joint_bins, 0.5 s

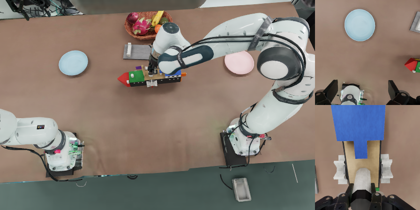R joints 27 14 26 -124 6 151 136, 354 -9 177, 0 30 -95, -100 -2 0, 31. L joints -2 -4 -6 -91 -3 78 -15, 474 458 488, -20 -3 -98, 15 -99 0, 85. Camera -203 -15 1121, 34 -2 -94, -8 -100 -1

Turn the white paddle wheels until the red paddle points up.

118 115 130 148 144 88 82 1 131 138 131 126 104 122 107 255
